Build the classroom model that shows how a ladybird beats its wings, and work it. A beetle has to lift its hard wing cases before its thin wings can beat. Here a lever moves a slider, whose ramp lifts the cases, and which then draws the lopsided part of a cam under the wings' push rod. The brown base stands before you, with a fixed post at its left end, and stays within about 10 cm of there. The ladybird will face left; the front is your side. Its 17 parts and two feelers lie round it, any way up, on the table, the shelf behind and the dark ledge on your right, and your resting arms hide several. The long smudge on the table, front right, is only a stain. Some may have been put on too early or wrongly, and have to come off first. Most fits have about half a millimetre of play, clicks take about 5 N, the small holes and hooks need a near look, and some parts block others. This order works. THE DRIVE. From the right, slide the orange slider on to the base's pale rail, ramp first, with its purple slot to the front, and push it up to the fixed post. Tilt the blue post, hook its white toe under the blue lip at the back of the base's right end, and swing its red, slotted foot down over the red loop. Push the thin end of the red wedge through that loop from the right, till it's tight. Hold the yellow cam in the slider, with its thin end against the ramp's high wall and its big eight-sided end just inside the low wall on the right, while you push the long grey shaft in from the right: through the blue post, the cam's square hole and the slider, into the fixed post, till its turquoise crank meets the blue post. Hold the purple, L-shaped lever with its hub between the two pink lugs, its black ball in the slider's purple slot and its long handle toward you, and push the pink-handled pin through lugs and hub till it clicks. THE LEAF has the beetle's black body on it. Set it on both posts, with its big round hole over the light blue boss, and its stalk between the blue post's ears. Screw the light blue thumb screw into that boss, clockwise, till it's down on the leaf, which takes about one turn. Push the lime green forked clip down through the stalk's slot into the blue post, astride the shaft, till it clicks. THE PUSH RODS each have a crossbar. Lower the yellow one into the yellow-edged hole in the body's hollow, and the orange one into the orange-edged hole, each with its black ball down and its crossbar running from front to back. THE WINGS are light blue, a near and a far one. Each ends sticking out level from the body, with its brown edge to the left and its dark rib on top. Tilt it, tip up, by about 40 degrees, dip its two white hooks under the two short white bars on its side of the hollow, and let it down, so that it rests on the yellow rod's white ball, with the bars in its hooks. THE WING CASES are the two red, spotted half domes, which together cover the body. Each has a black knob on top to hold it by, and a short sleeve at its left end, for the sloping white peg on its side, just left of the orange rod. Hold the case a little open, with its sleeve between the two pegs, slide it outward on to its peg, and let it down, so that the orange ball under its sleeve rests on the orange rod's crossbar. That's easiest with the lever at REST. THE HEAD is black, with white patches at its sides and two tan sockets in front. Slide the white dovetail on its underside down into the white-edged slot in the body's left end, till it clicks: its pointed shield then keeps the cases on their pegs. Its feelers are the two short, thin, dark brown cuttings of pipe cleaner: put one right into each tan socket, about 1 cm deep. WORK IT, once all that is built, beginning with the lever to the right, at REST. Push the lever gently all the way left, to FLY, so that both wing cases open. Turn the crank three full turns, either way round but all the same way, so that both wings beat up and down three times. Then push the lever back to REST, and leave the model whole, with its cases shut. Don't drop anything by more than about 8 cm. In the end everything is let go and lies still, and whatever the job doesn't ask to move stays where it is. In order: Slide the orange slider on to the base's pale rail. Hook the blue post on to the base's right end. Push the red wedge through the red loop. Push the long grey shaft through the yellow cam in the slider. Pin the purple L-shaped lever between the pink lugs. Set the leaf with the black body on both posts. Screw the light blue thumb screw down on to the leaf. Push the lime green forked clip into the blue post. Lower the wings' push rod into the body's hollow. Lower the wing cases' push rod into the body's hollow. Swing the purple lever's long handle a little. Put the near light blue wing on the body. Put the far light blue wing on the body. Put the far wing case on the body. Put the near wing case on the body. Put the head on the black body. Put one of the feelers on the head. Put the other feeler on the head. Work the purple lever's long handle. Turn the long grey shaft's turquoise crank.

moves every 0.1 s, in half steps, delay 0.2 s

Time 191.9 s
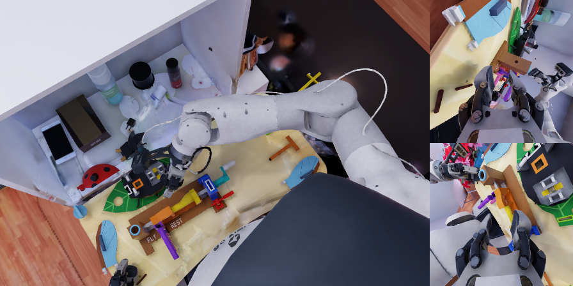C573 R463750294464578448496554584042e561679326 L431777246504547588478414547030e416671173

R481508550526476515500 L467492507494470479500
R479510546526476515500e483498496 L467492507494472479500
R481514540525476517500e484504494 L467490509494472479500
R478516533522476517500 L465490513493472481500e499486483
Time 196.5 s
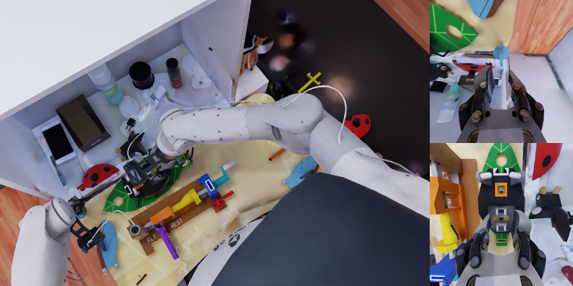C573 R448772310458586472444499583042e544682319 L391769281484596523422501437030e417678196

R497512498
R495512497
R496514495
R498508496
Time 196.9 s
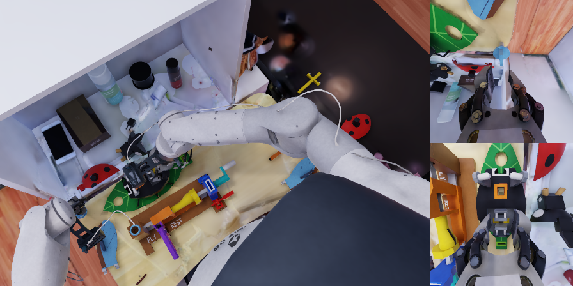C573 R447774310458587472444499583042e542683317 L391769281484596523422501437030e417678196

hold
R502500501500500500460
R502500501500500500460
R502500501500500500471
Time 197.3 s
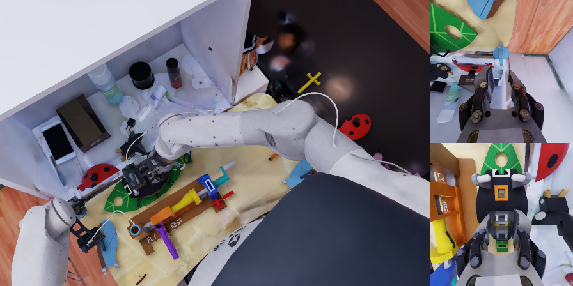C573 R446775309458586472444499583036e541684316 L391769281484596523422501437030e417678196

R502500501500500500472
R502500501500500500472
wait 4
R500484500
R500468500
R493448500
R488436499
